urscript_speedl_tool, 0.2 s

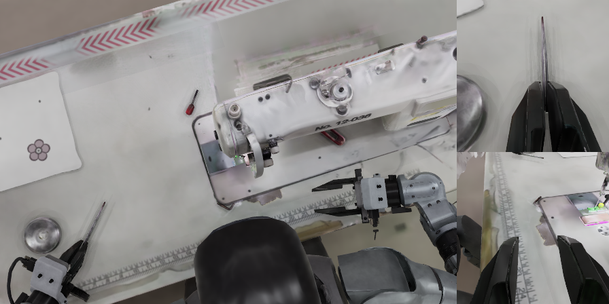R 160 832 51, -96 26 -9, -9 0 100, 30. L -268 883 -31, 38 50 78, 90 0 -43, 4. Camera 901, 0 99 16, 100 0 0

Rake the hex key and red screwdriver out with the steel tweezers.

speedl(in_tool([0.000, 0.000, 0.000, 0.00, 0.00, 0.00]), a=5) # right
rq_move(162) # right
speedl(in_tool([-0.001, -0.001, 0.002, 0.00, 0.00, 0.00]), a=5) # left
rq_move(255) # left
